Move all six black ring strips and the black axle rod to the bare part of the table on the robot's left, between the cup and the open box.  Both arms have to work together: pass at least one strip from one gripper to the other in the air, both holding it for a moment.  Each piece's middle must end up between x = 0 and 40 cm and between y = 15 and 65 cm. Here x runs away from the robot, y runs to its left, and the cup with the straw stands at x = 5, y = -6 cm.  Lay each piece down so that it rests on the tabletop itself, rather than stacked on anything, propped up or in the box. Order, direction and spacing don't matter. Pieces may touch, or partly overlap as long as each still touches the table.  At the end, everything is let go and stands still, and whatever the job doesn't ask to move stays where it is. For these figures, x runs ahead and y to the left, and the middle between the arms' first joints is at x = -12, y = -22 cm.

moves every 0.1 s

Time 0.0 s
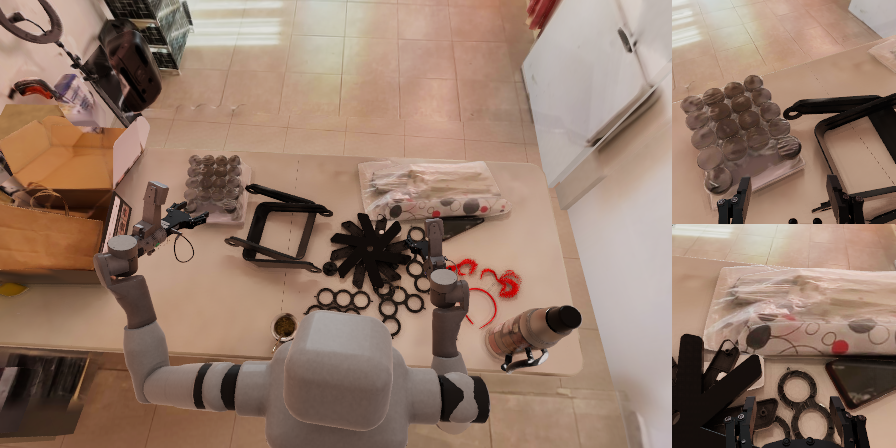C564 R563782372495559581600498508070e569774245 L393749380537557574590498457070e384753263

R509503498501501500461 L511504497500504500461
R518506496502502501461 L523508494499508501461
R532515491502503501474 L541516488498514502474
R541519488502504501493 L552520485498518502493e491490491
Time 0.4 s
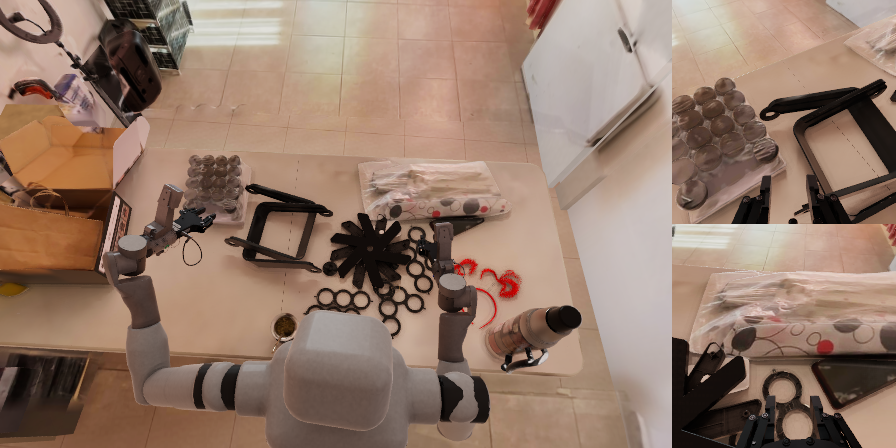C564 R571784372496555584600499505032e571773241 L405752377546557568583499444032e384753262

R544528480499505501500 L559524482497520502500e488487492
R540534474496505501500 L559528481496521504500
R524535472493503500500 L562526477497521504500
R509531474491501500500 L562522475497521504500
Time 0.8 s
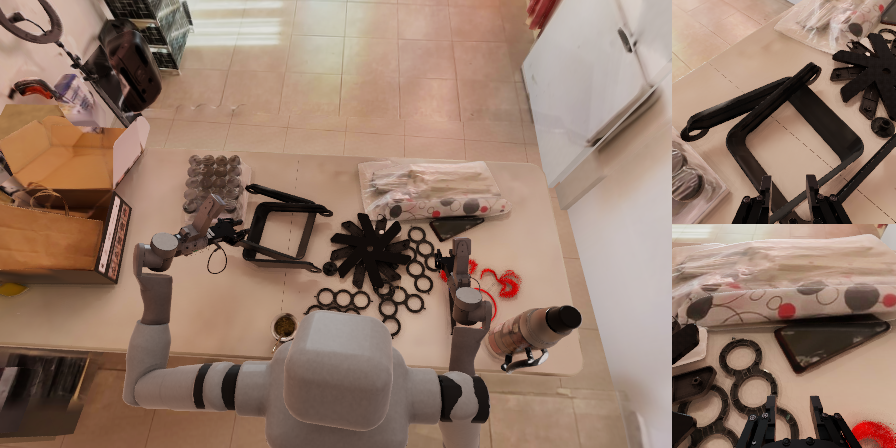C564 R584795363500559581600500500032e573770232 L430763370561563549563499422032e381749261

R500522480493500500500 L561520471497521505500e490486509
R500517485495500500500 L559519468498520506500e490484511
R500509492497500500500 L556520463498520507500
R500504496 L556518460497520506500
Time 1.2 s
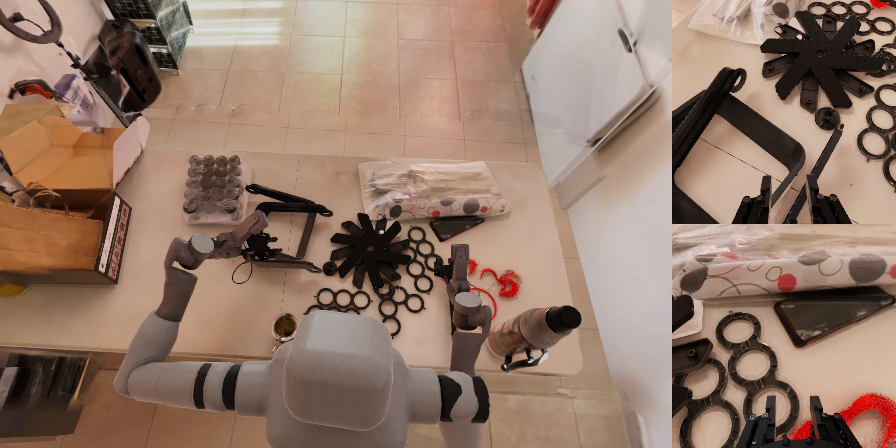C564 R584800359500564577600500500032e573769229 L454771357566569528539500408032e378745266

R500502498 L554515458498518507500
R500501499 L553514456499518507500
R500501499 L553513454499518507500e505497527
L552514453499517508500e509498531
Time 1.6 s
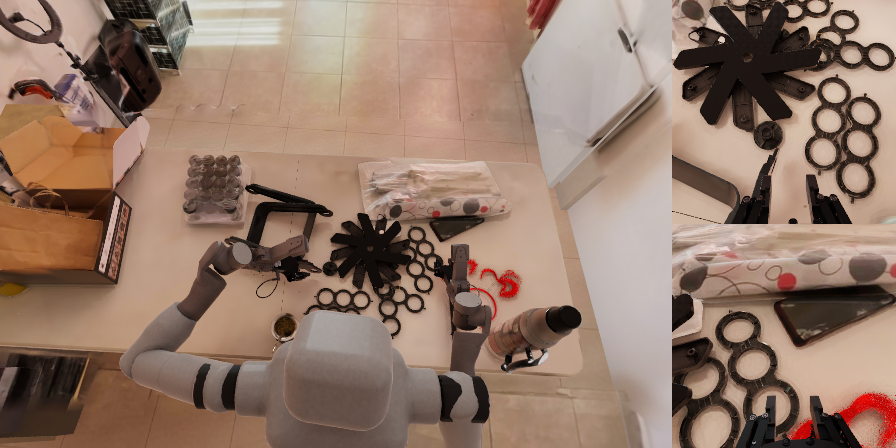C564 R584801359500564577600500500032e573769229 L476778340563577510516500401032e381745275

L548517452500517508500
L548519451500516506500
L541526449500514505500
L535532447500513505500e518512513
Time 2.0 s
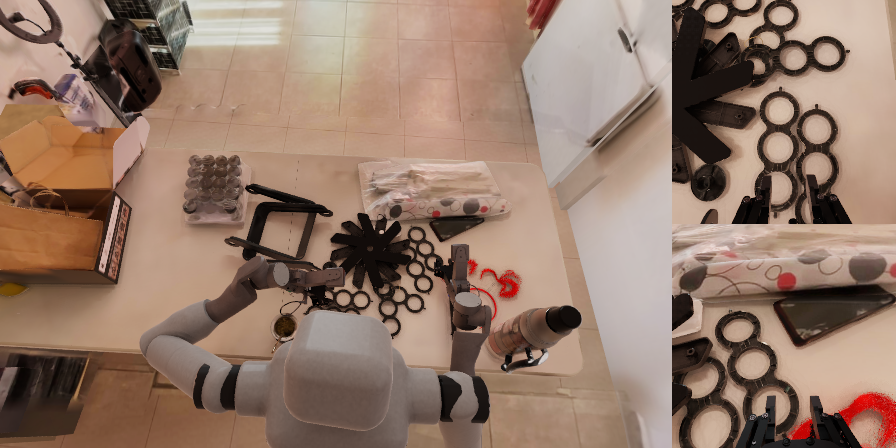C564 R584801359500564577600500500032e573769229 L494787322556583498495501400032e387749283

Re505498498 L519535456499507503500e507510496
Re505498498 L506535466499503501500
L499529475
L498522480
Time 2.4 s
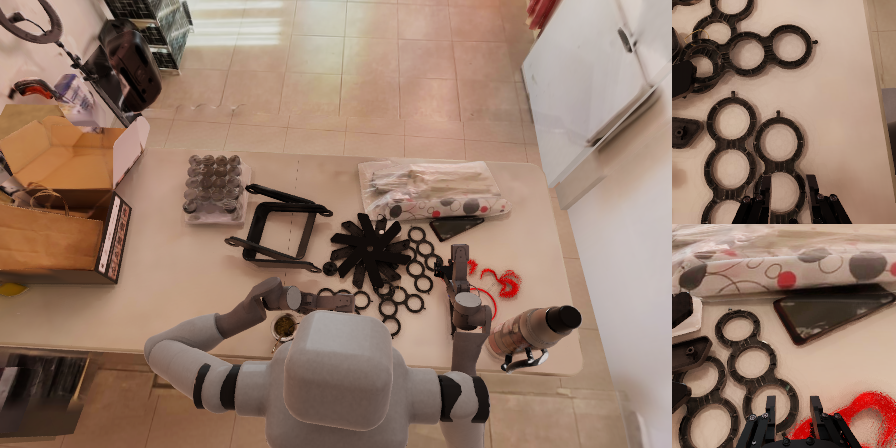C564 R584801358500564577600500500032e574769229 L497800310554584496491500400032e388752280

L499511490
L500504495
hold
hold
R501504507500499500500 L510502498
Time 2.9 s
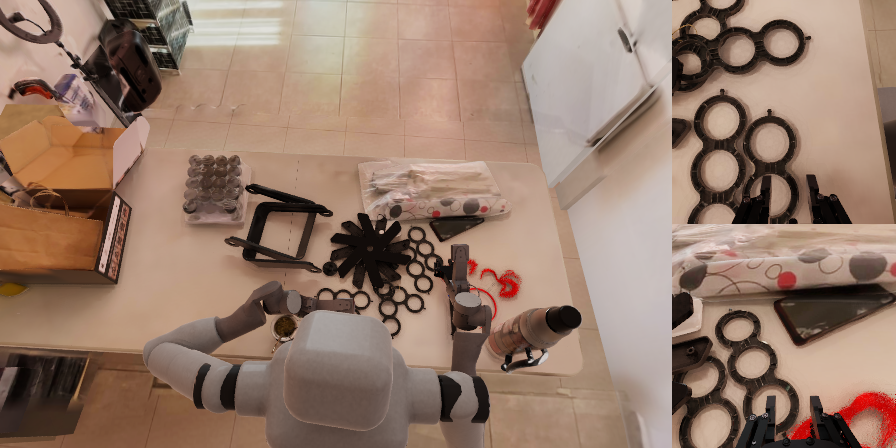C564 R584801359500564577600500500032e574769229 L498802308554584495491500400032e388753279

R501508514500498500500 L519504496
R501512516 L525506494
R501514514500498500500 L526508494
R500514508 L518511496
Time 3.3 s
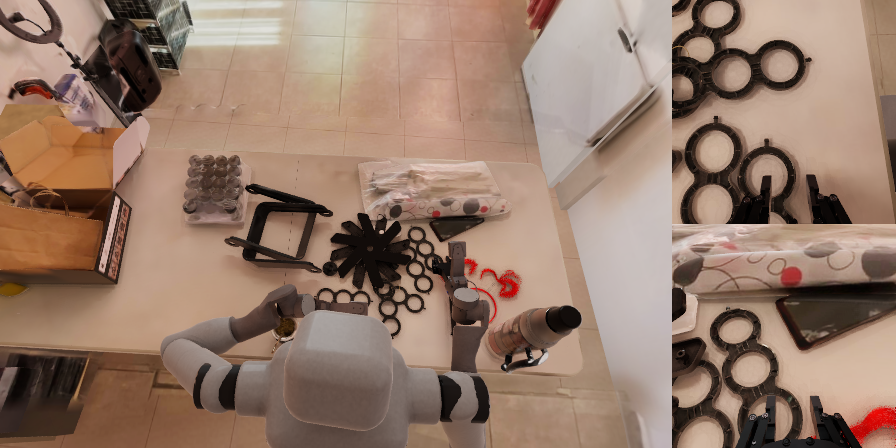C564 R584806363498565576600500502032e576770233 L506804307554584495491500400032e395758281

R501511505 L509513498
R500509503 L503512499
R501507502 L501509498
R500505501 L500505499
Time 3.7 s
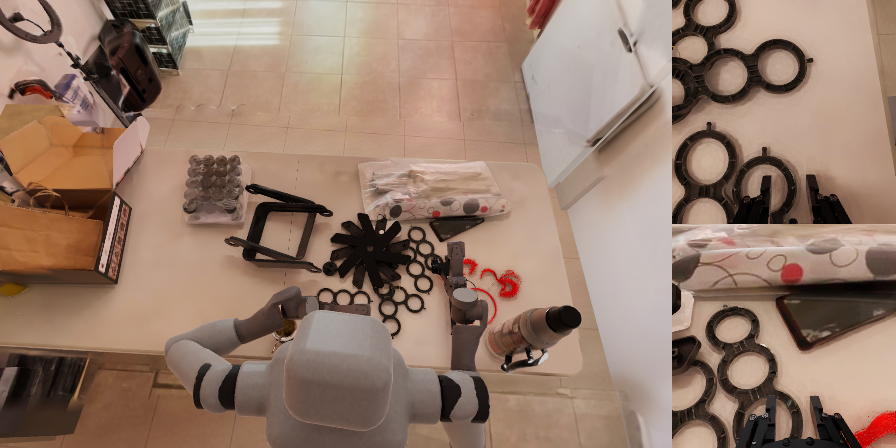C564 R584809364498564577600499503032e576770233 L508808306554584495491500400032e397760281

R500505499 L500502500
R500504499
R500504499
R500505499
R500505499
R500504499
R500504499
R500505499 L500503500
R500505499 L500505500
